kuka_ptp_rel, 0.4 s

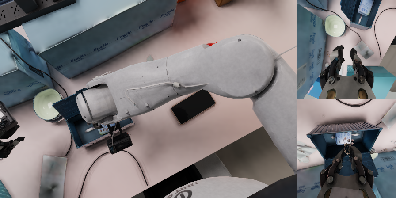R joints 16 -97 -35 -75 -89 -46 -15, 375 115 116, 0 20 -98, 3 98 20, 15. L joints -14 -19 20 -88 23 -57 -33, 429 340 208, 10 -42 -90, -97 -23 0, 20. Camera 238 11 919, 15 -8 -98, -46 -89 0

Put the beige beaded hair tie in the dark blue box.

R: PTP_REL {A1 -4.99, A2 -1.68, A3 -2.64, A4 3.51, A5 -1.50, A6 2.69, A7 1.06}
R: GRIP(0.0)
L: GRIP(20.1)
